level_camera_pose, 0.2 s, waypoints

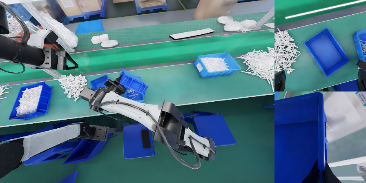R -104 365 261, 35 13 93, -68 -64 35, 4. L -331 252 251, 7 89 45, 99 -2 -12, 98. Camera 562, -5 91 41, 100 5 0
R474591315535513593432436535004 L417563313507589545599498488098

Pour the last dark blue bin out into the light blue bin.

R479588318534527590437435543000 L417563313507589546599498488098
